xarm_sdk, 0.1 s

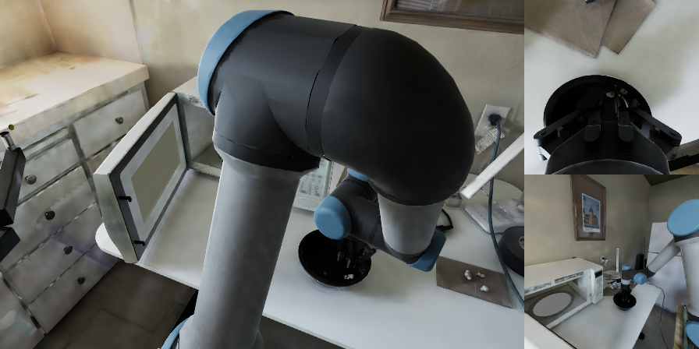R 479 -13 31, 0 0 -100, -46 -89 0, 23. Camera -129 -6 728, 75 28 -60, 35 -94 1
arm.set_servo_cartesian([479.4, -12.9, 30.7, -179.8, -0.2, -27.4])
arm.set_gripper_position(227)

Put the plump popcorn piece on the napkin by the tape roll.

arm.set_servo_cartesian([480.9, -13.0, 26.6, -179.9, 0.2, -27.3])
arm.set_gripper_position(226)
